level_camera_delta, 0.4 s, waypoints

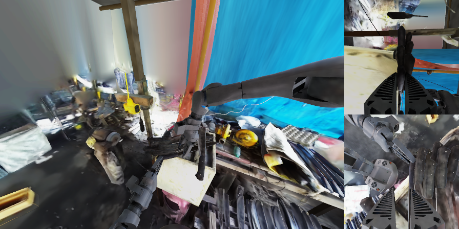R 58 490 401, -25 96 -10, -39 -1 92, 46. L -69 547 391, 33 7 94, 2 -100 6, 22. Base. Camera 563, 0 50 87, 100 0 0

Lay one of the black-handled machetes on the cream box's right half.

R500499500500499501501 L500500500499500500485 B500500500
